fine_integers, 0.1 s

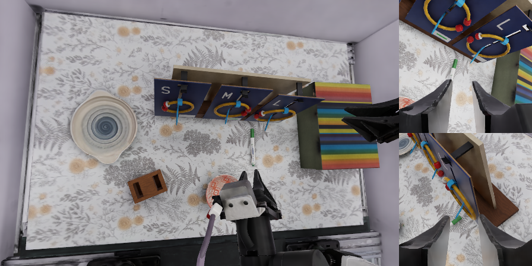R 424 -240 268, 51 83 -22, 79 -55 -25, 29. L 283 31 279, 91 -5 -42, 23 -77 59, 21. Camera 315 218 702, 12 -19 -97, -1 -98 19
42352,-24031,26809,-18558,-7423,-12833,2915,28287,3122,27875,22295,7612,13956,2106

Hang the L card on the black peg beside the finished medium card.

done
